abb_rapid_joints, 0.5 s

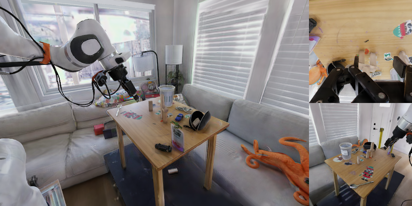R joints -5 -32 15 -138 -7 129 29, 479 53 184, 41 -17 -90, 27 96 -5, 67. Camera 124 -454 402, 64 66 -39, 71 -71 -2
MoveAbsJ [-5.4,-32.2,15.2,-138.1,-7.1,129.3,28.8], vmax, fine, tool0;
g_MoveTo 67.4;

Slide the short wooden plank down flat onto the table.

MoveAbsJ [-15.7,-27.4,26.0,-138.8,-19.0,144.2,48.4], vmax, fine, tool0;
g_MoveTo 58.4;
